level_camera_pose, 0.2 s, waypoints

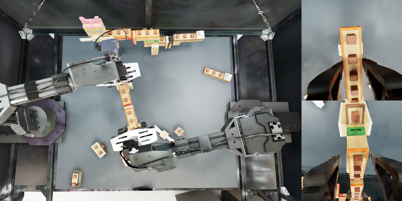R -51 696 -15, -8 93 36, -97 1 -24, 48. L -100 677 155, -4 98 18, 97 -1 26, 31. Camera 850, 2 99 11, 100 -2 0
R487674246492593536403501476048 L475669289496598518597499526031

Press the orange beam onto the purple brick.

R488666244490593534403499474049 L475669289496598518597500526000
